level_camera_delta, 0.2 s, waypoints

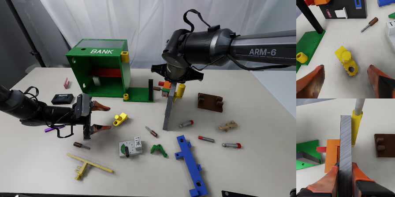R 102 296 409, 16 78 60, 96 2 -28, 16. L -163 425 325, 81 49 31, 16 32 -93, 66. Camera 481, 0 70 72, 100 0 0

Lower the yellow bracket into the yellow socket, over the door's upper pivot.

R500500500500500500484 L516504505500501493469
